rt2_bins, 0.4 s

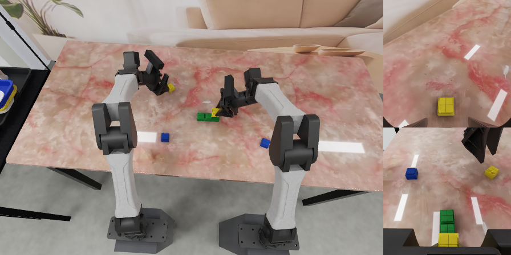R 457 -50 61, 4 83 -56, 100 -3 2, 29. L 585 199 58, 55 -62 -56, -75 -66 -1, 62. Camera -2 45 787, 46 2 -89, 5 -100 1

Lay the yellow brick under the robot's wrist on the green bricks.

0 128 128 128 128 127 128 178 128 128 128 129 129 128 42
